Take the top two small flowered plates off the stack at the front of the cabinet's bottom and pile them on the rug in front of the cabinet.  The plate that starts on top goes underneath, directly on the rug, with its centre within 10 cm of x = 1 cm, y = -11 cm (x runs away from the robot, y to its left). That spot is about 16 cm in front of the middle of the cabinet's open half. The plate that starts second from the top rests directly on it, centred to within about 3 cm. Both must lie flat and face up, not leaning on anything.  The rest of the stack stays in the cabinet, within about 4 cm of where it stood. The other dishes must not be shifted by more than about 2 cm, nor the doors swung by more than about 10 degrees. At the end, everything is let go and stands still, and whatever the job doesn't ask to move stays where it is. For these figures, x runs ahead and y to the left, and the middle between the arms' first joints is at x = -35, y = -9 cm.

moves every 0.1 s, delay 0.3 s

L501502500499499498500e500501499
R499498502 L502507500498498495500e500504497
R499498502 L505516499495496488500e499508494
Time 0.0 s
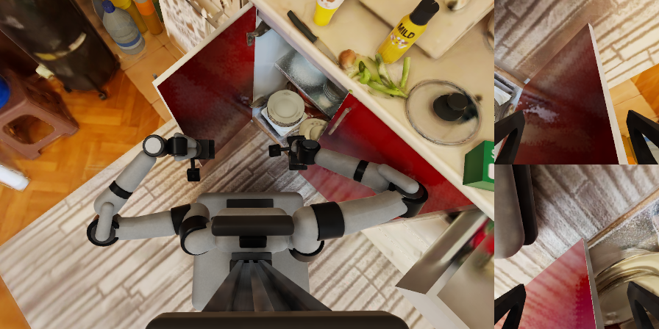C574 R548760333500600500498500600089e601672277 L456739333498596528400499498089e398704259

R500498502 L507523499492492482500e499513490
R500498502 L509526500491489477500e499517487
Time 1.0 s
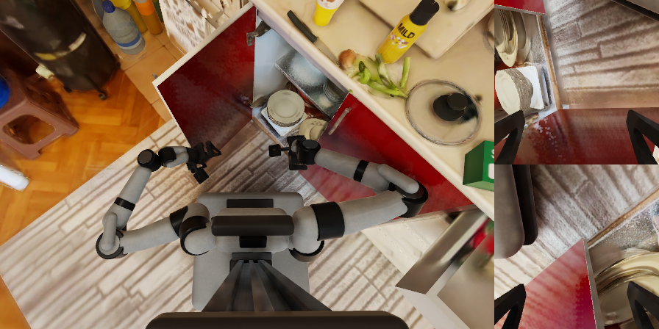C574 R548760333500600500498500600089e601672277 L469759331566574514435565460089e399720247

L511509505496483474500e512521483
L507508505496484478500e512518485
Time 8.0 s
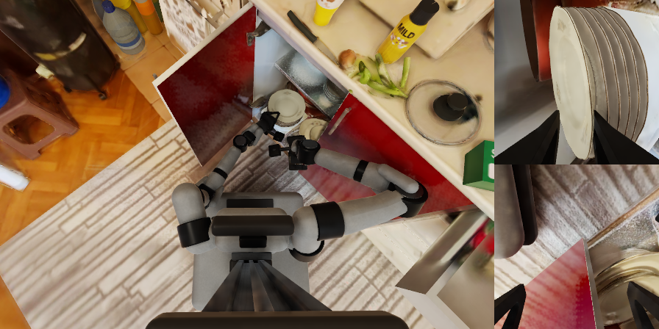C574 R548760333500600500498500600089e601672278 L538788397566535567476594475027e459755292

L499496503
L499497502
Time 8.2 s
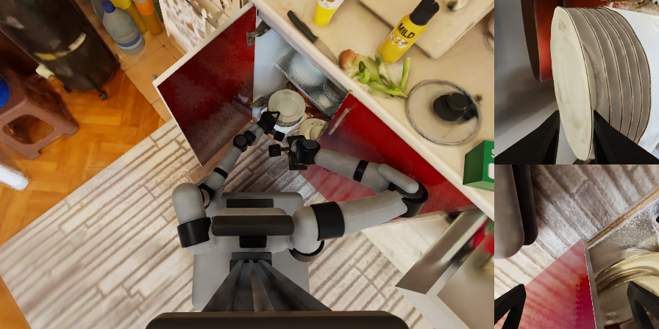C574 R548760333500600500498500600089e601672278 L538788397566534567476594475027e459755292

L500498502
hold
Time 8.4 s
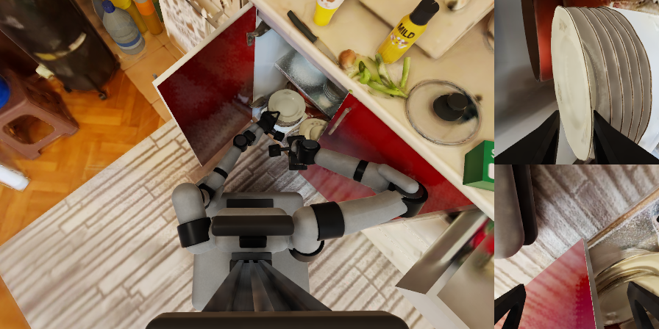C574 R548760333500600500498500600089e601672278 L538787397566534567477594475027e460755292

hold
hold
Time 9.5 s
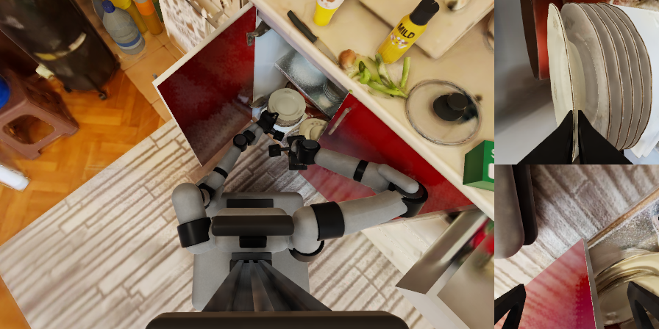C574 R548760333500600500498500600089e601672278 L537788398566534567477594475004e460755293

L499479498
L491478488501501500496
L483485477
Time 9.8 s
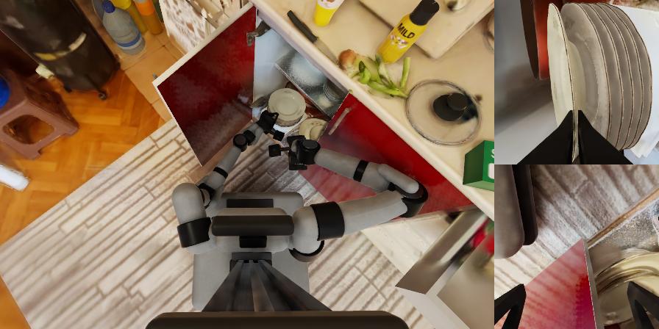C574 R548760333500600500498500600089e601672278 L537787398566534567476594475003e459755292

L482496477498501501497
L480507475497501501496
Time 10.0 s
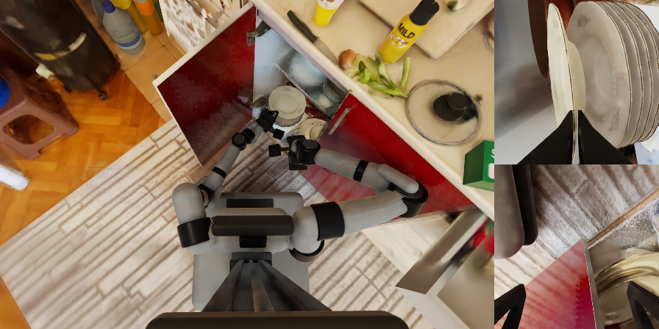C574 R548760333500600500498500600089e601672278 L537781397566533567476594477003e457756291

L478505472498502500497
L476502470499503500497
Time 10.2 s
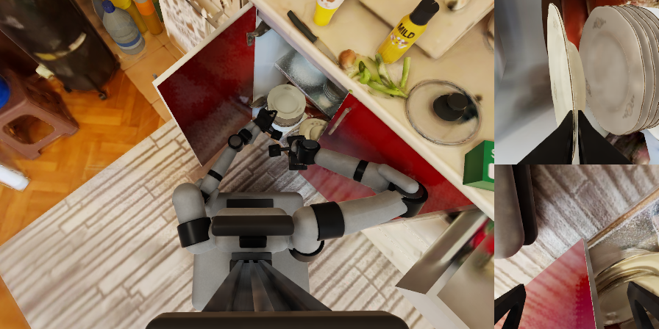C574 R548760333500600500498500600089e601672278 L533777393567532567476595479003e453757287

L482505479
L481506480498502502497
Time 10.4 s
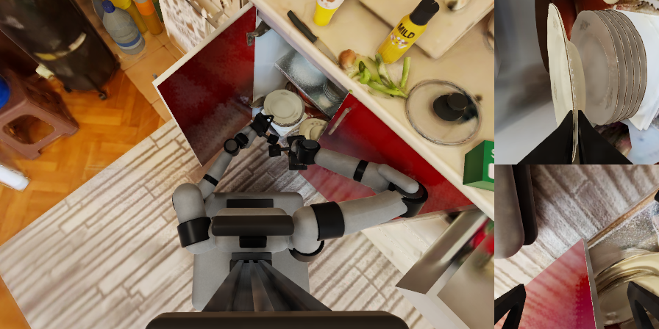C574 R548760333500600500498500600089e601672278 L530778388568533566476594477003e448758283

L479503475498503501497
L475503471498503501497
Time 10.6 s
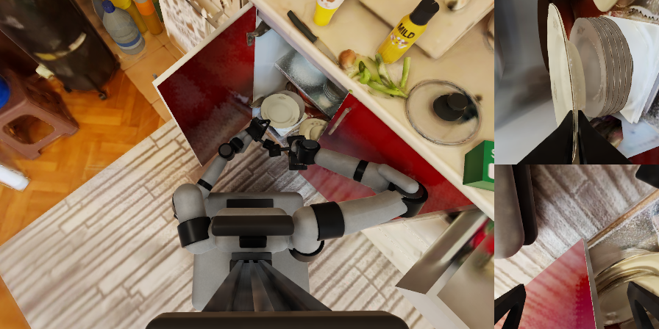C574 R548760333500600500498500600089e601672278 L526778383569533564475594478003e443759278

L481507479498502501497
L483509477498503502497
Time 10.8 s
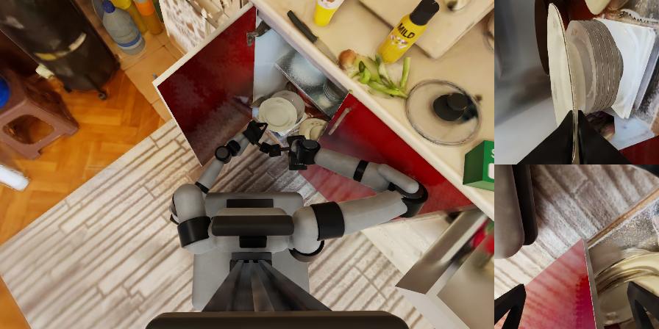C574 R548760333500600500498500600089e601672278 L522778379570534563475594478003e439759275

L480506474498504502497
L476505472498504502497
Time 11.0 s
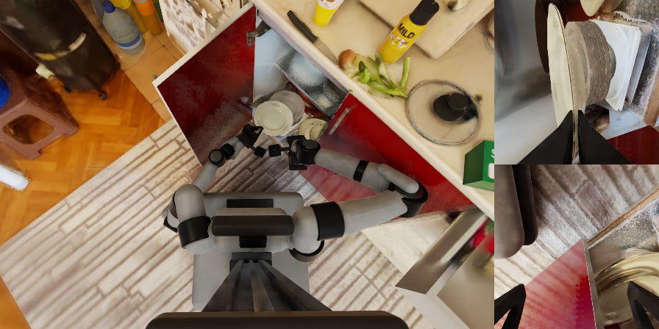C574 R548760333500600500498500600089e601672278 L518778374571535562473594478003e434758271

L483507479498503501497
L485510479498504502497
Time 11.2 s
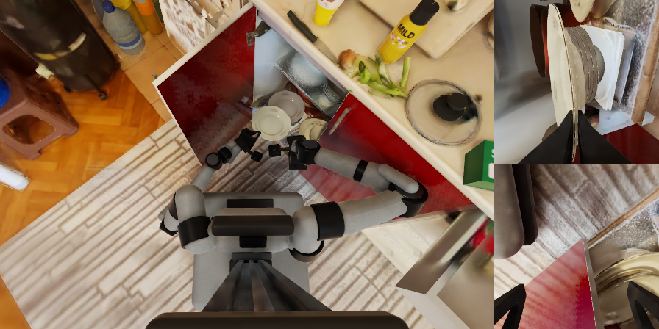C574 R548760333500600500498500600089e601672278 L515779369572536559472593477003e430757268

L483513475497506503497
L477515474497506504497
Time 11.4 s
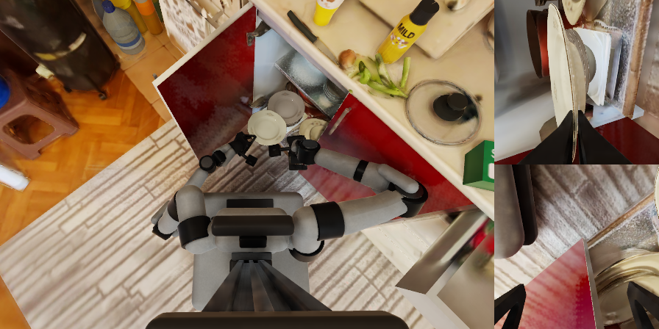C574 R548760333500600500498500600089e601672278 L510780364572539557469592477003e426754264

L484513481497504503497
L488517483497504503497
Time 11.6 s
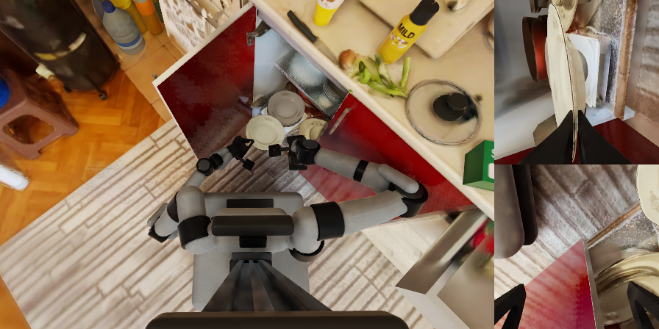C574 R548760333500600500498500600089e601672278 L507783360574540554467591477003e422753262

L489523482497506503497
L484530482497506504497
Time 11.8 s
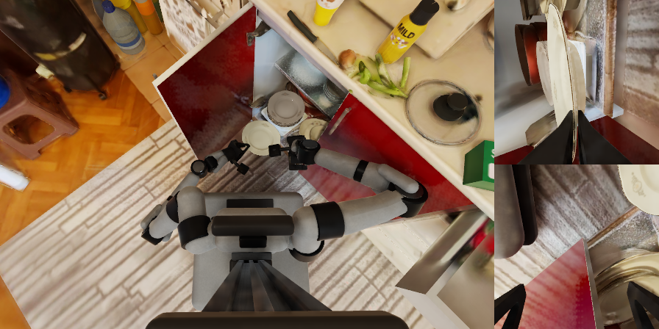C574 R548760333500600500498500600089e601672278 L503786356574544551463590476003e419750260

L487524489497503504497
L491525493498502503497
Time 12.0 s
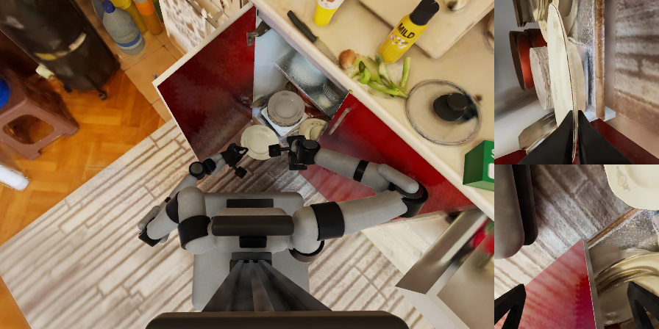C574 R548760333500600500498500600089e601672278 L502788352576546547461589476003e417748259

L494530493498503502497
L493536493498503503497
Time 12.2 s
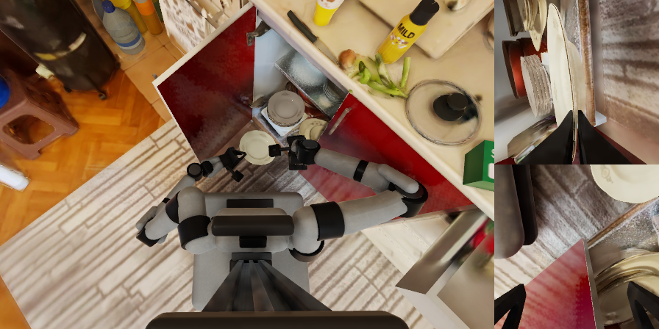C574 R548760333500600500498500600089e601672278 L499794349576549543457587476003e416747259

L497525493498503501497
L501523496499502500497
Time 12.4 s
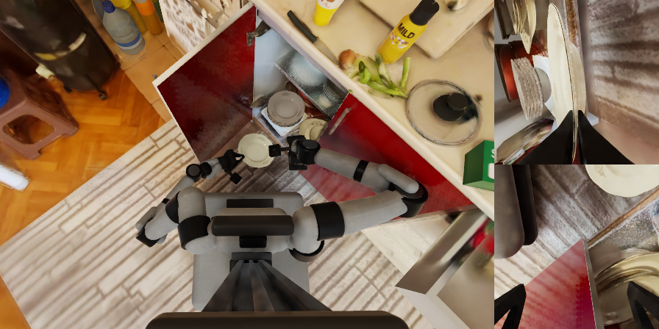C574 R548760333500600500498500600089e601672278 L497799347576551541455586476003e416748259

L501525499500502500497
L500529498
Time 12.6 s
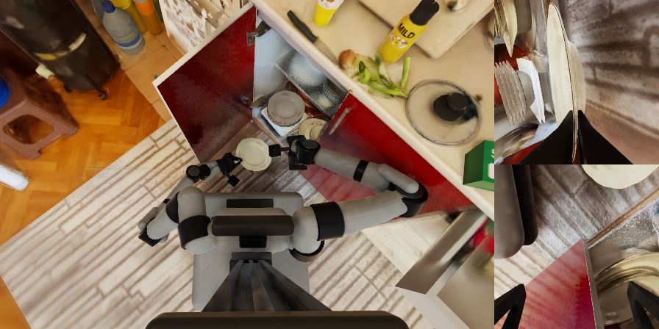C574 R548760333500600500498500600089e601672278 L495807346575554539452584475003e418749260

L500524496499502500497
L502514498
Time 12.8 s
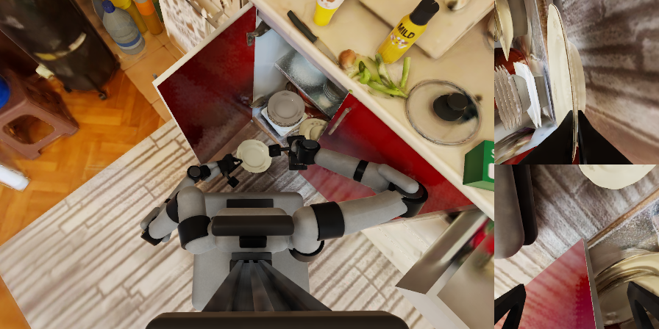C574 R548760333500600500498500600089e601672278 L495810346575554538452584477003e419750260

L503509500
L502510500
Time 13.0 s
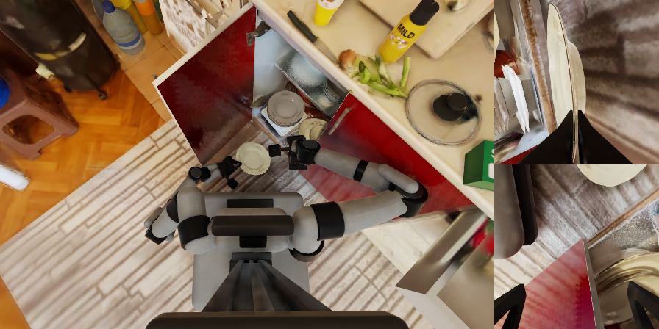C574 R548760333500600500498500600089e601672278 L494817345575555536450583476003e422752261

L502511499
L502510498499501500497
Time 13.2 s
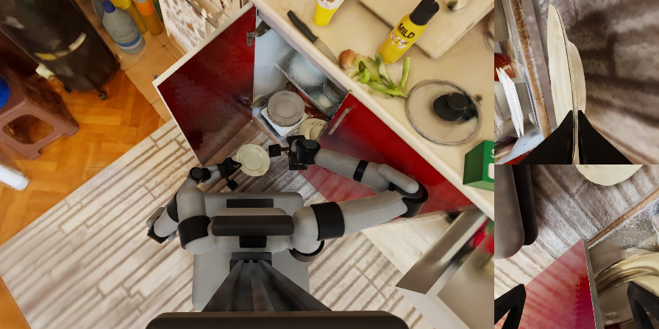C574 R548760333500600500498500600089e601672278 L494820345575555536450583477003e423753262

L502507498
L503505499
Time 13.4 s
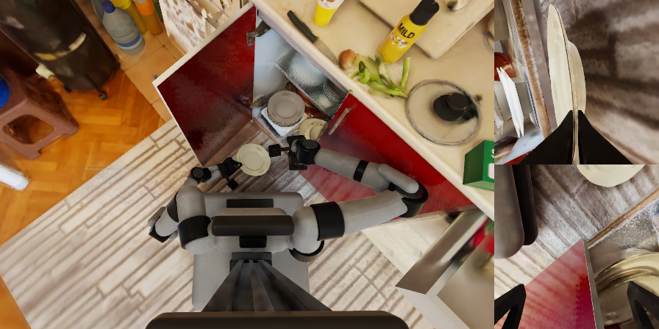C574 R548760333500600500498500600089e601672278 L494821345575555536450584477003e424754263

L502505499
L502505498
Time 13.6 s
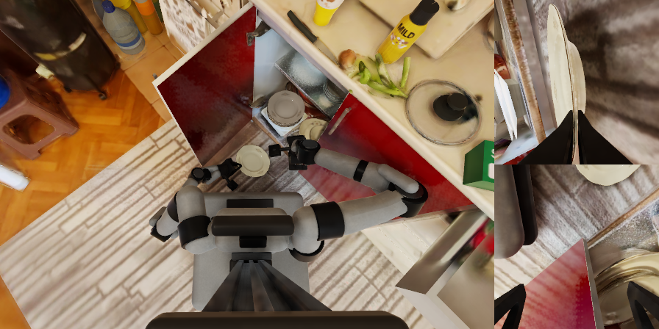C574 R548760333500600500498500600089e601672278 L494824345575556535449583477003e425754263

L502506498
L502504498
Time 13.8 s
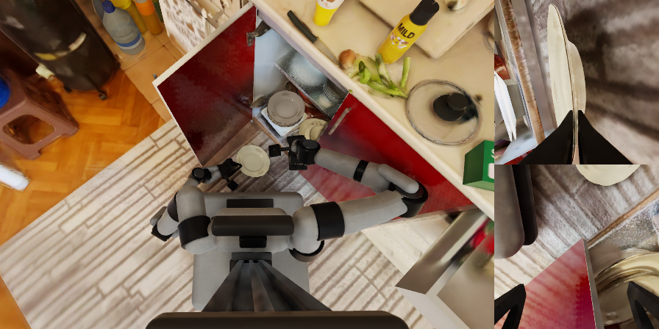C574 R548760333500600500498500600089e601672278 L494825345575555536450583477003e426755264

L503502498
L502501498
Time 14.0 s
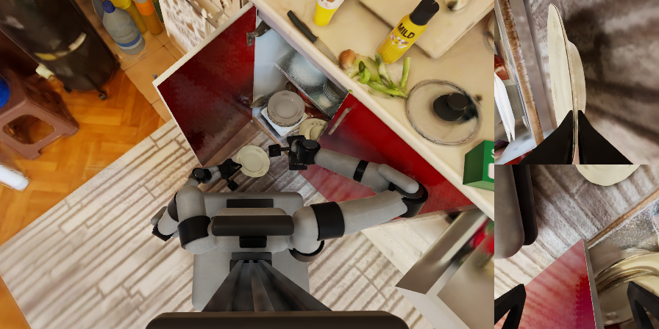C574 R548760333500600500498500600089e601672278 L494826345575555536450583477003e426755264

L502501498
L501501498
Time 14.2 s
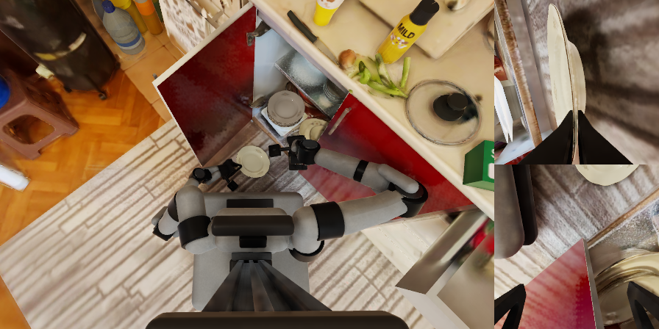C574 R548760333500600500498500600089e601672278 L494827345575556535449583477003e427755264

L502501498
L501500499
hold
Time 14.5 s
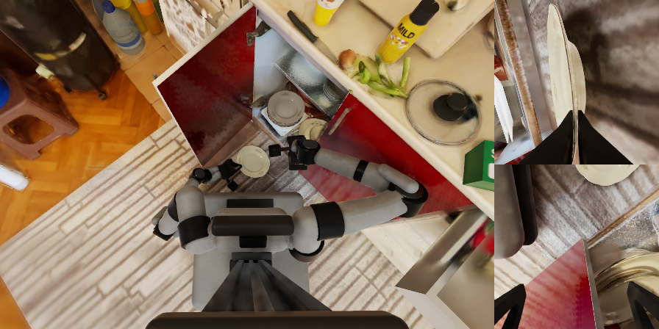C574 R548760333500600500498500600089e601672278 L494827345575555535449583477003e427755264

hold
hold
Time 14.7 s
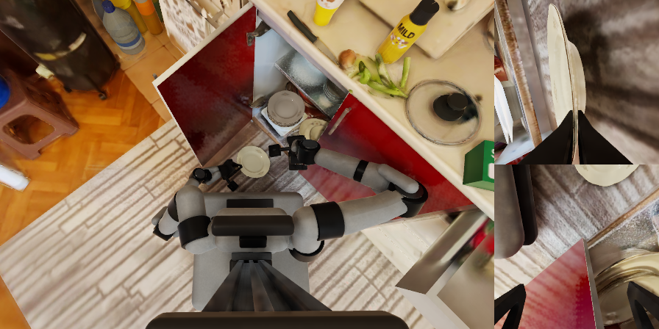C574 R548760333500600500498500600089e601672278 L494827345575555535450583477003e427755264

L500504500499501501525
L500509500499501502525
L500513501499500502518
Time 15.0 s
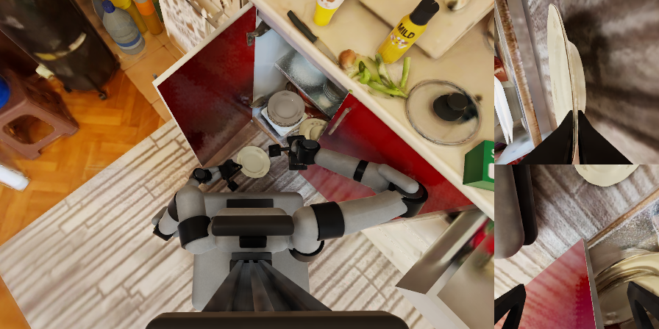C574 R548760333500600500498500600089e601672278 L495827344576555535450583477003e427755265

L499517498498499503500
L499517498498499503500
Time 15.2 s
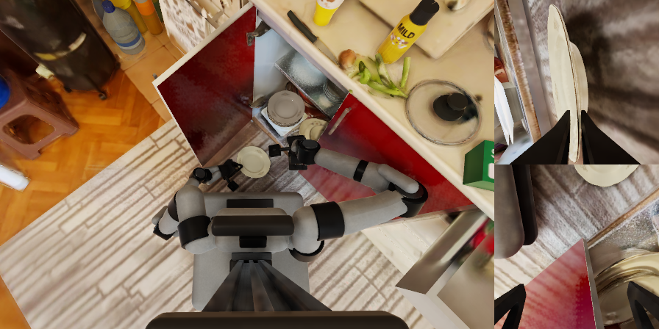C574 R548760333500600500498500600089e601672278 L495827345576555534450583477017e427755265

L497516499499500503500
L492510497
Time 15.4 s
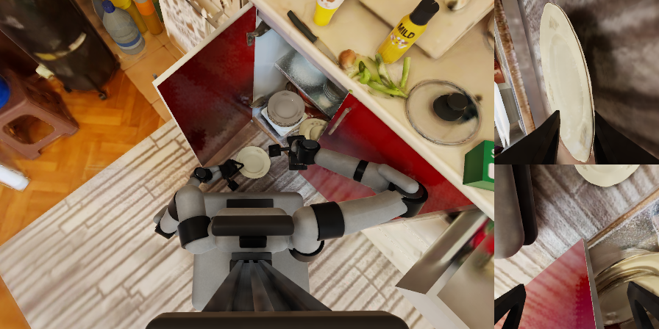C574 R548760333500600500498500600089e601672278 L495829345575557534448583477027e429756266

L488504496
L484499494
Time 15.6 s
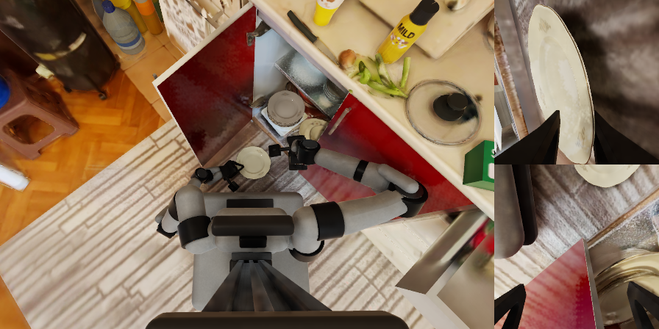C574 R548760333500600500498500600089e601672278 L495833344574558533447581476027e430757267

L483495492
L487480495500498499500
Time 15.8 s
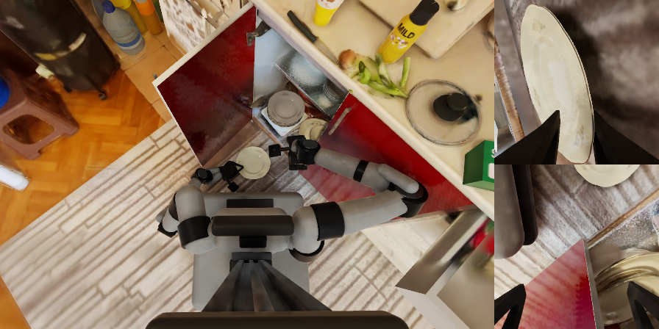C574 R548760333500600500498500600089e601672278 L494834344574558533447581476027e430756267

L490470496500497498500
L495458501502495497500
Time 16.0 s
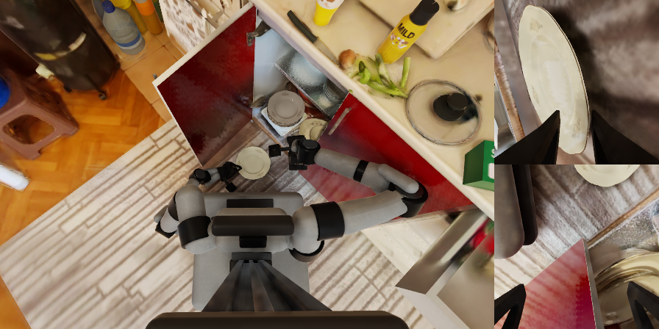C574 R548760333500600500498500600089e601672278 L491833343574558533446581477027e428755266

L496453503503493496500e482490475
L502452507503491495500e488494476
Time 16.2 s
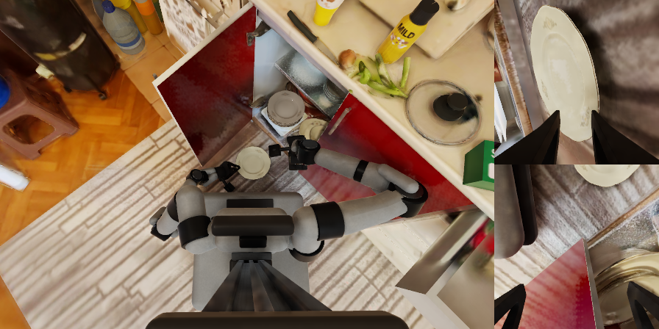C574 R548760333500600500498500600089e601672278 L490827342576556534449583477027e424754263

L507455509502489495500
L514458516502488495500
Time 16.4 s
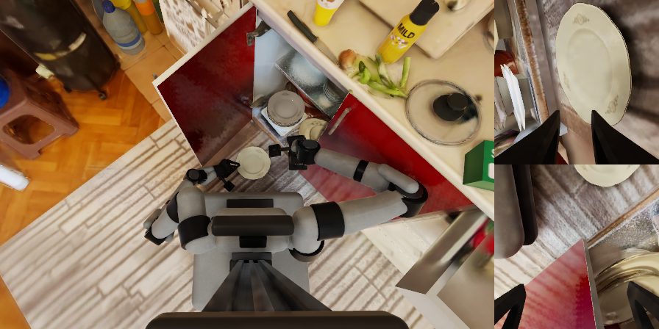C574 R548760333500600500498500600089e601672278 L490816344577552538454586478027e420751259

L517460523503487495500
L518472526503489496500
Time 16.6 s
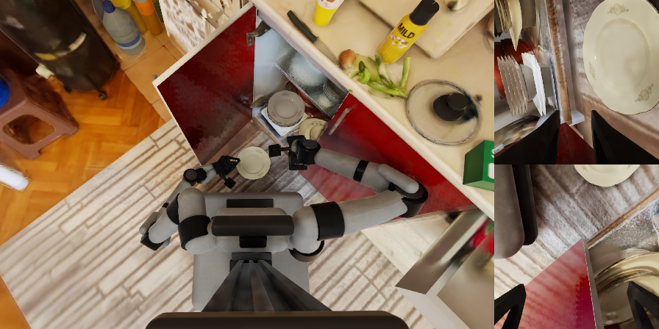C574 R548760333500600500498500600089e601672278 L492805346577546545459589477027e418750255

L519482526502491497500
L519489525500492498500
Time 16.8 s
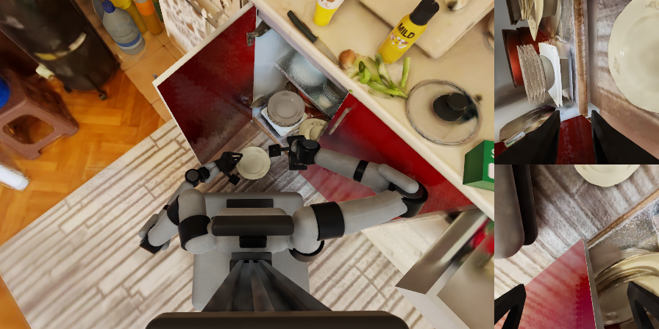C574 R548760333500600500498500600089e601672278 L495795349575542552465591477027e419751253

L509494519500494500500
L510499520500495500500
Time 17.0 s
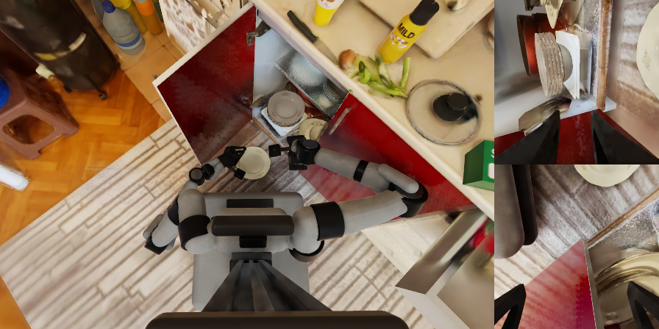C574 R548760333500600500498500600089e601672278 L500789354573537558471593477027e422754253

L515503525499495501500
L521500530500495500500
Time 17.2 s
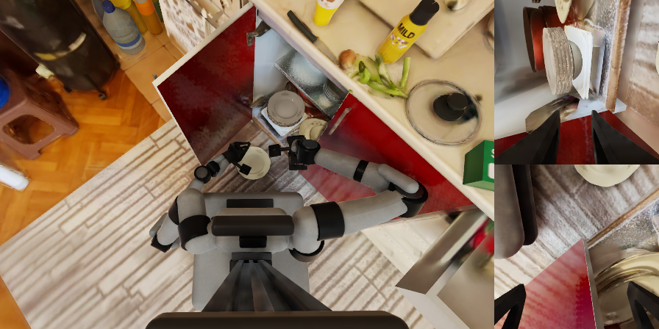C574 R548760333500600500498500600089e601672278 L504785359571535561474594477027e426756255

L512498522501496500500
L512503521499496500500
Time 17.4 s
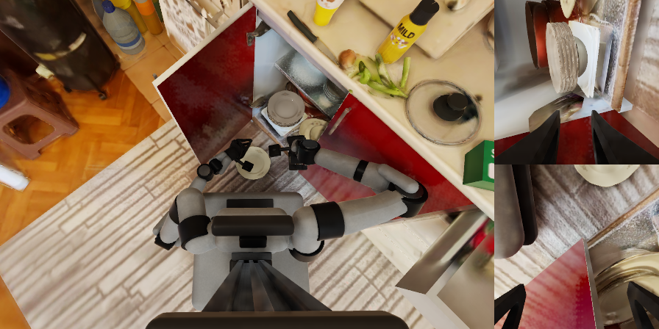C574 R548760333500600500498500600089e601672278 L507785362570534563475594477027e429758257

L517508524498496501500
L524507528499497501500
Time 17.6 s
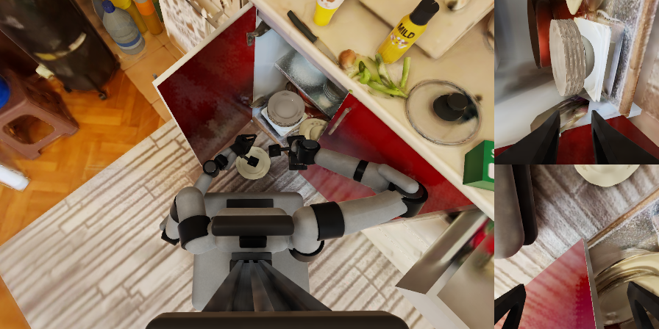C574 R548760333500600500498500600089e601672278 L511784368569532565476595478027e434760261

L514502521
L513504520
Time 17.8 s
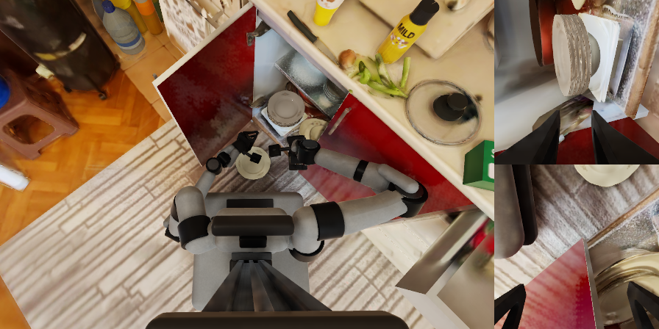C574 R548760333500600500498500600089e601672278 L514785372568532566477595477027e437761264

L515509521
L518508521
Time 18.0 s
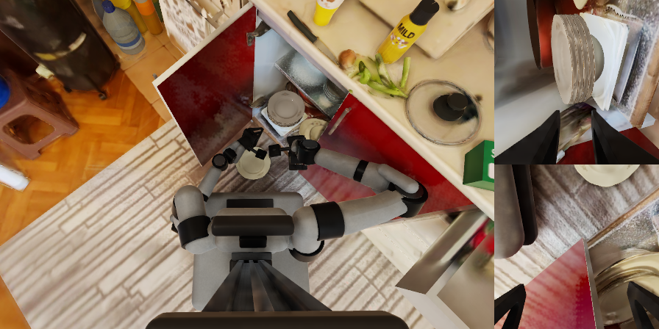C574 R548760333500600500498500600089e601672278 L519785377567532566477595477027e442762269

L515503519
L508504513
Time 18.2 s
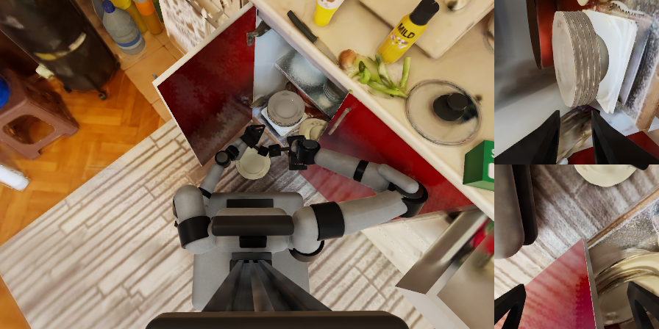C574 R548760333500600500498500600089e601672278 L522786380567533567477594477027e445762272

L506505509
L505506509
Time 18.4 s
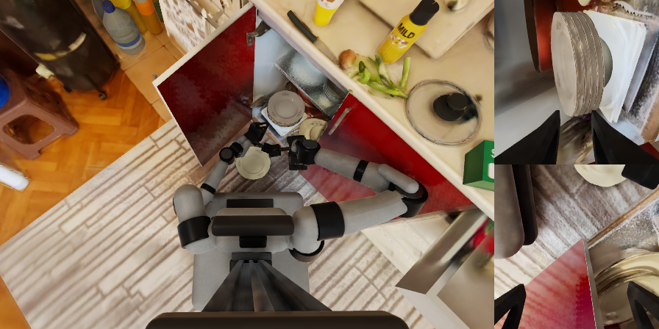C574 R548760333500600500498500600089e601672278 L526787384567533567477595477027e449762276

L506506508
L504504507
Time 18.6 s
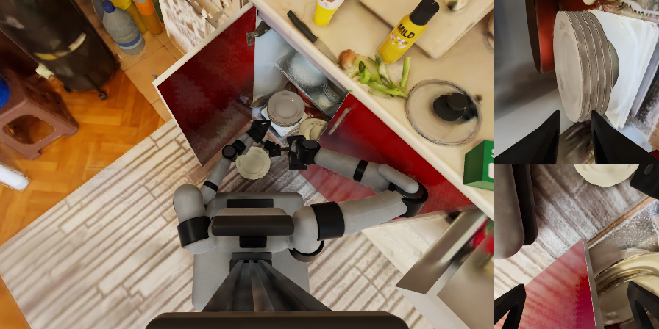C574 R548760333500600500498500600089e601672278 L528787386567532567477595477027e451761279

L503504506
L501505505
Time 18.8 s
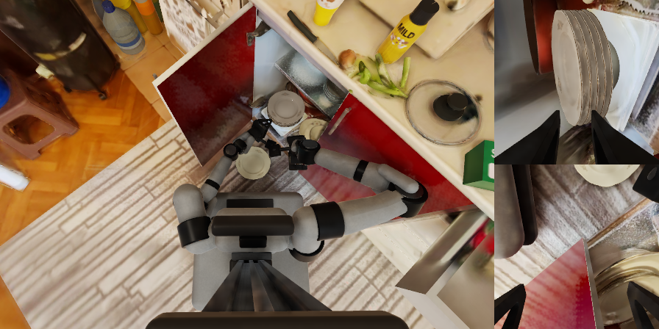C574 R548760333500600500498500600089e601672278 L529788388567532567477595477027e453761281

L501505505
L501506505
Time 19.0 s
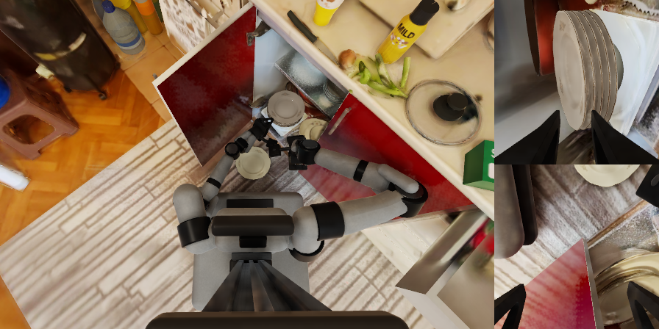C574 R548760333500600500498500600089e601672278 L530788389567532567477595477027e454760282

L502505504
L501504503
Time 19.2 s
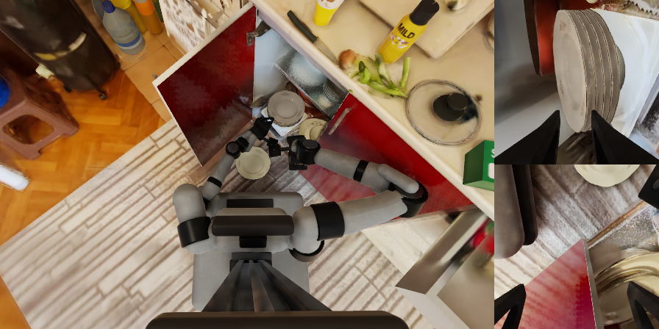C574 R548760333500600500498500600089e601672278 L531788390567532567477595477027e455760283

L499504502
L497505501
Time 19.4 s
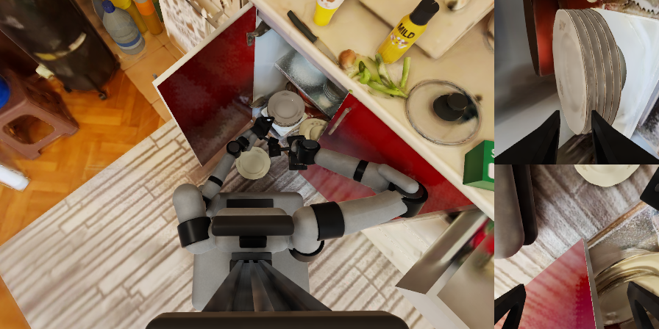C574 R548760333500600500498500600089e601672278 L532788391567532567477595477027e455760284

L497506500
L497506500
